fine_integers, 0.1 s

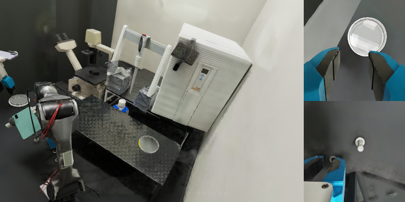R 170 -22 21, 0 -2 -100, 40 92 -2, 24. L 250 382 97, 27 13 -95, 39 -92 -1, 44. Camera -242 -525 782, 82 19 -54, 38 -88 27
16989,-2216,2068,6420,30735,-268,2396,25006,38245,9696,-29776,-5960,-4546,4441

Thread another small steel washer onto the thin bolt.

17252,-1918,1398,6429,30681,11,2494,25010,38258,9704,-29767,-5956,-4561,4389
